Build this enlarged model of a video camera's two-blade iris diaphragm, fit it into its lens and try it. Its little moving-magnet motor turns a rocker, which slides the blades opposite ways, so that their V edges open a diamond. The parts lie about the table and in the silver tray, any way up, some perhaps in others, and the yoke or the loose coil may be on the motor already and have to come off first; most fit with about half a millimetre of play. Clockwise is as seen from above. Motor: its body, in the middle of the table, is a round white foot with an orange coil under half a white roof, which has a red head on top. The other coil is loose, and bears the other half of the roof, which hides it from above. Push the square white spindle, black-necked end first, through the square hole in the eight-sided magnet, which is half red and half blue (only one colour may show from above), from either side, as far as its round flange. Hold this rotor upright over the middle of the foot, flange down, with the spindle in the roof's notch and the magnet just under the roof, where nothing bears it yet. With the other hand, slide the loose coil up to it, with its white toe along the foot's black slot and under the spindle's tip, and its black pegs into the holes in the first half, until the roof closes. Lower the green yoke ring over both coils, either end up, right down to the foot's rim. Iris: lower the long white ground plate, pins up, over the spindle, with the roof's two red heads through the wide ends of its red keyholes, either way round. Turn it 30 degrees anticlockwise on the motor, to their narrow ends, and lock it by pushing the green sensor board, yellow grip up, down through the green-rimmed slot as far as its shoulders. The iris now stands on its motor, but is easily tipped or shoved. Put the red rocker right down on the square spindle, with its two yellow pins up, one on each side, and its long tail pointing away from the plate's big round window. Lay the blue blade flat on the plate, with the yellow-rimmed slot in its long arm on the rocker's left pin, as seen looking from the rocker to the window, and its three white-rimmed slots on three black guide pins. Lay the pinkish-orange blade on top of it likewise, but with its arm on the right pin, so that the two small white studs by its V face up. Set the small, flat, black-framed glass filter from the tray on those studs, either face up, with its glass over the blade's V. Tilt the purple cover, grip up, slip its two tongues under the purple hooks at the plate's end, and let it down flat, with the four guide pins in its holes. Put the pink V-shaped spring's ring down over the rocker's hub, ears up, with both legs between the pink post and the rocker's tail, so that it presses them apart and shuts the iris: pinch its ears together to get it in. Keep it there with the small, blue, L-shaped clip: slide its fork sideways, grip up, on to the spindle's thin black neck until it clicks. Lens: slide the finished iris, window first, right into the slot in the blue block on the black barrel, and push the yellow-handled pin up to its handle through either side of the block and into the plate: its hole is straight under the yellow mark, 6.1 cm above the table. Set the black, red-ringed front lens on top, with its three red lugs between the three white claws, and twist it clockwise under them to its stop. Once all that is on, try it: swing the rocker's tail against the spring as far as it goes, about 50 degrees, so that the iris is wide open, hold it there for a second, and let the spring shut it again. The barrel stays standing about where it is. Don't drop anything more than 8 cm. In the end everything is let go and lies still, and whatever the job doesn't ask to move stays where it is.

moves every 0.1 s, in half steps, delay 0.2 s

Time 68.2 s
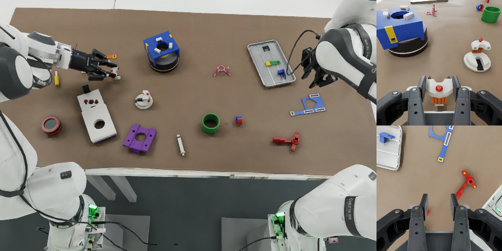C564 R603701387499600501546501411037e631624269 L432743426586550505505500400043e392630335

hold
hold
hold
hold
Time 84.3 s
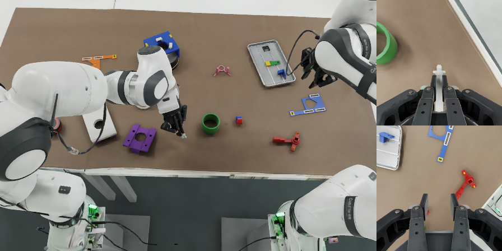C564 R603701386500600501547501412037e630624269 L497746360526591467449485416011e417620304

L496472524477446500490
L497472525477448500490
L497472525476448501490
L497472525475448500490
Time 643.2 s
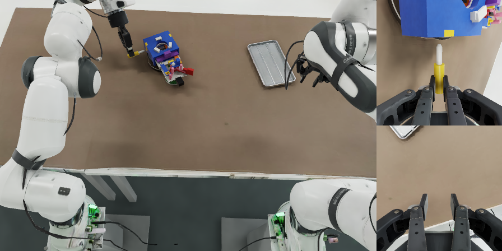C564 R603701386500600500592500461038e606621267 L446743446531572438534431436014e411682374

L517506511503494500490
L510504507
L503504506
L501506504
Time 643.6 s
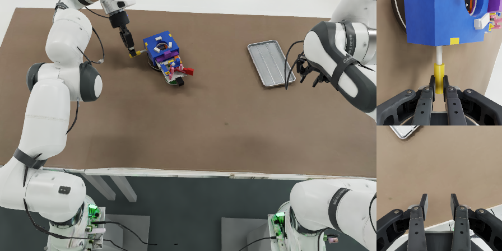C564 R603701386500600500592500461038e606621267 L447744448534572439533430436014e409690375

L500508503
L501510501
L501510501
L501508501
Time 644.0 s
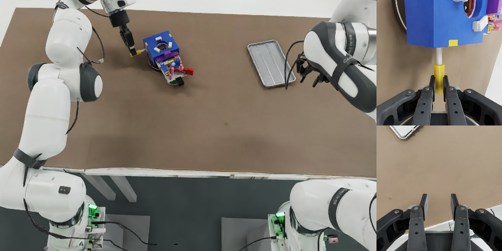C564 R603701386500600500592500461038e606621267 L448744448534572440534431436014e409691375

L500504500
hold
hold
hold
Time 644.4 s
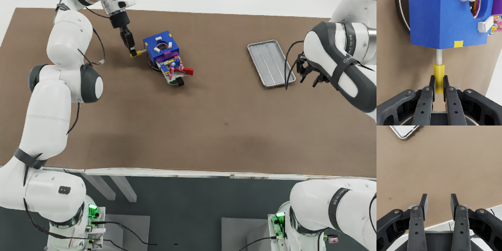C564 R603701386500600500592500461038e606621267 L448745448534572440535431437014e409692376

hold
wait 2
L497500497504500501490
L499500501506502503490
L497498497508502503490
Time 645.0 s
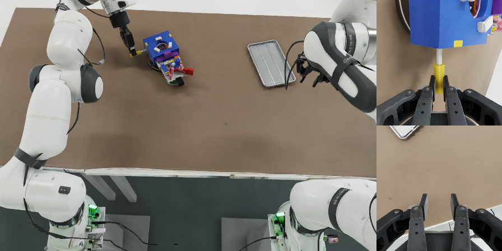C564 R603701386500600500592500461038e606621267 L447745448533573440536431437014e410692376

L496496493513502504490
L493490487514502506490
L490492484516502507490
L490494482517504509490
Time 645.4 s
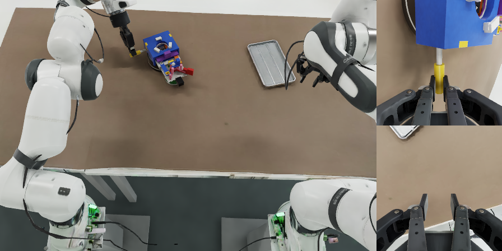C564 R603701386500600500592500461038e606621267 L447746450531576443538435434014e411684374

L487498479517506509490
L486500477518508510490
L482502476518508510490
L479502476517510511490
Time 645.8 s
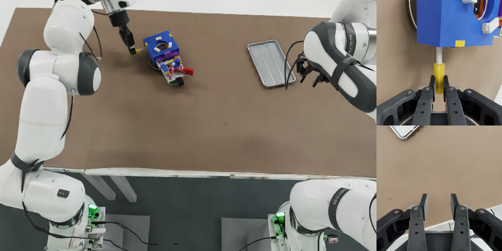C564 R603701386500600500592500461038e606621267 L447745450530581449541441431014e414669369

L479502476517510511490
L482504479518510513490
L484504482520508511490
L486504480520510511490
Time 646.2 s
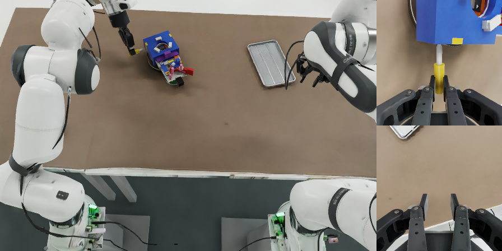C564 R603701386500600500592500461038e606621267 L446744450527585455544448427014e416660365

L486504480520510511490
L486502480518510513490
L484502482516510510490
L484502482510510507490
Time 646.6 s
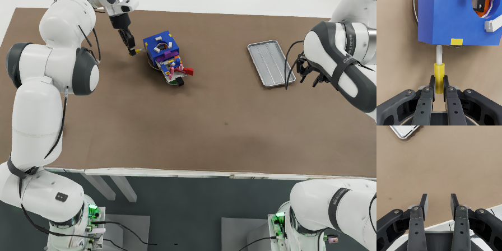C564 R603701386500600500592500461038e606621267 L446745450523590462546456423014e418654360

L483502483506510506490
L483504486506510506490
L483506489506510506490
L489504489504508504490
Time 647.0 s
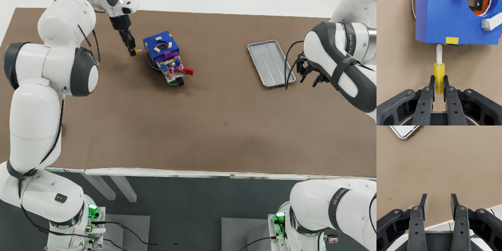C564 R603701386500600500592500461038e606621267 L446744449521591465546459421014e419650357

L496500490501506501490
L499498493
hold
hold
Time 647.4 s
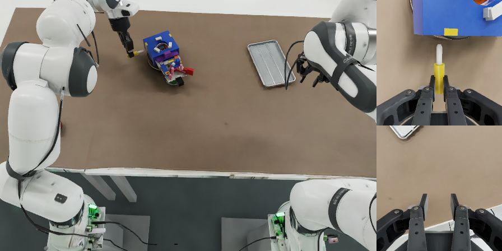C564 R603701386500600500592500461038e606621267 L444745447518592466544462419014e419649356

hold
L500502503
L501502504
L501502504
L501502504
L501502504
L501502504
L501502504
L504502504
L507502507
L510502510
L513502510
L514502511
L516500510
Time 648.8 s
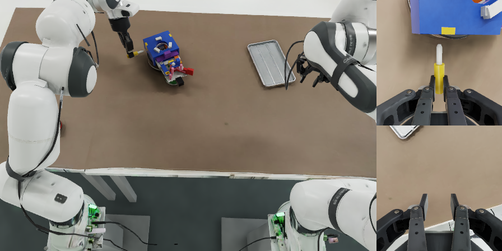C564 R603701386500600500592500461038e606621267 L444745447518592466544462418014e419648356

L516500510
L514498509
L514498509
L516498507
